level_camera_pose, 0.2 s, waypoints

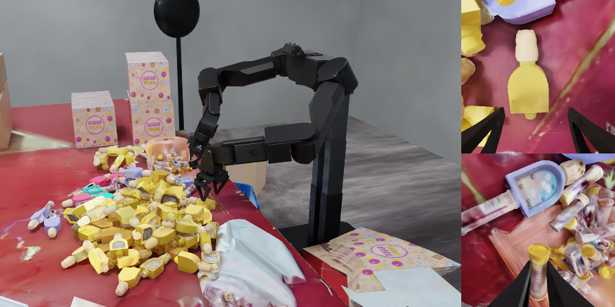R -154 713 1853, -38 92 4, -92 -38 7, 16. L -74 734 1580, -12 99 11, 62 -2 79, 71. Camera 787, 0 34 94, 100 0 0
R462678713462592504408462507016 L482683645488599511562498579071

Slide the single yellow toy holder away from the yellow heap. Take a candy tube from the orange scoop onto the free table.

R461677714461592503408461508009 L480680643486598510561501579072
